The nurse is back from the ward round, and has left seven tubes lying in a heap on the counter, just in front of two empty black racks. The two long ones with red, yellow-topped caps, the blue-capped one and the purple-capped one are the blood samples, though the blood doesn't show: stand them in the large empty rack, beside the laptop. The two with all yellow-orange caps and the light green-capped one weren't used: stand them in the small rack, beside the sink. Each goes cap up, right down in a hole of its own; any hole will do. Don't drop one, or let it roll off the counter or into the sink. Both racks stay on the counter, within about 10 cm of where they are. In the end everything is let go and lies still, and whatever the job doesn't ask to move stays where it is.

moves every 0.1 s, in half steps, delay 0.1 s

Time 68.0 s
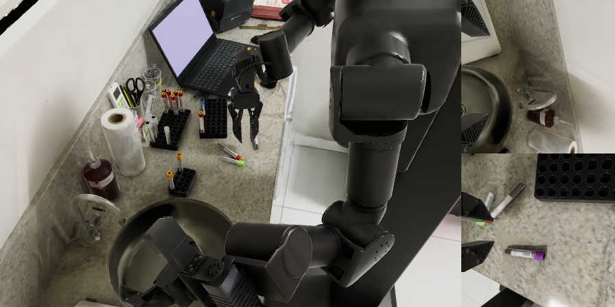C548 R510720462504596471599500513028e566647535 L453675335431558544555501584103e559670352

R529482544512506505500
R530478538511504502500
R528480530510504500500
R524494521508504498500
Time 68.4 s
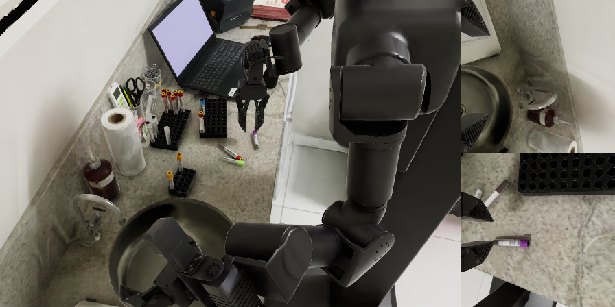C548 R514717472499598479600503508028e571642540 L453675335431558544555501584103e559670352

R522504515505502497500e493484512
R518508514505502497500e490484511
R511504514
R508502506502500500500
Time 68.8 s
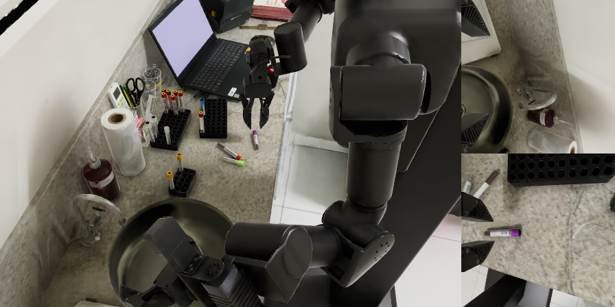C548 R518717475500599483600501506028e570640542 L453675335431558544555501584103e559670352

R507506502
R505510497
R503512497
R503514495e492498500
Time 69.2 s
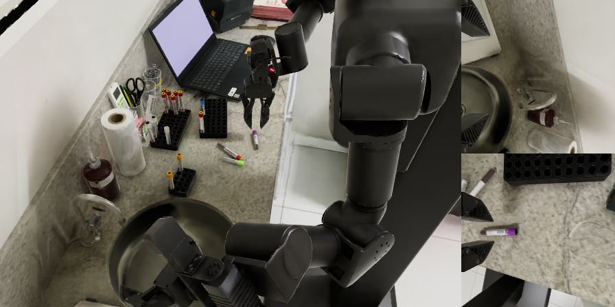C548 R518718476500599484600501505028e571639542 L453675335431558544555501584103e559670352

R503512497e490496502
R500504500
hold
hold
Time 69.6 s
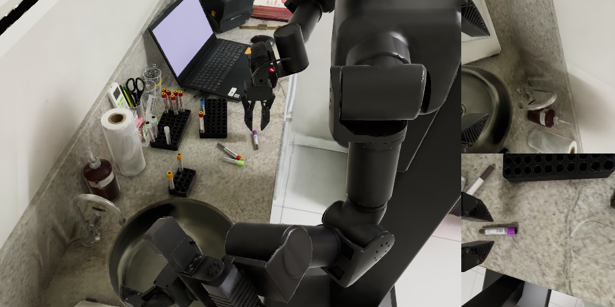C548 R519720476501599484600500506028e570639542 L453675335431558544555501584103e559670352

hold
R500512500
R498524499
R501534498
R503538497
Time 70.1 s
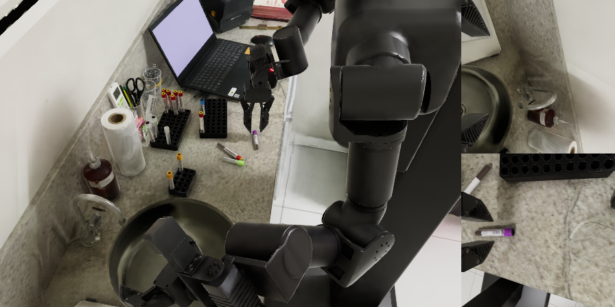C548 R518723476500599484600501506028e570640542 L453675335431558544555501584103e559670352

R505536495
R504532493
R504526493
R505522495
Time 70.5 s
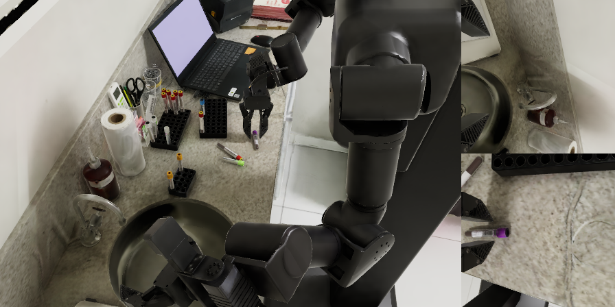C548 R518730476500599484600501506028e570642540 L453675335431558544555501584103e559670352

R504514493
R505510495
R503506495500500498484
R503504497500500498484
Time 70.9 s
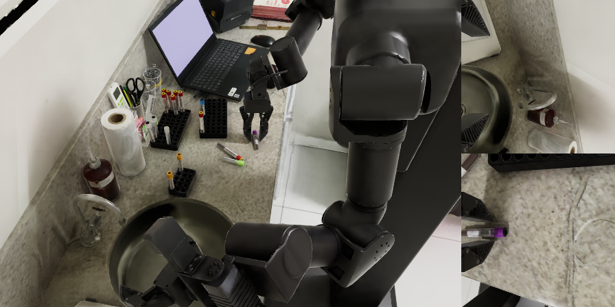C548 R518732475500599484600501506028e570643540 L453675335431558544555501584103e559670352

R503500497500500500474
R501500498500500500482
R501500498500500500489
R501498498500500500489
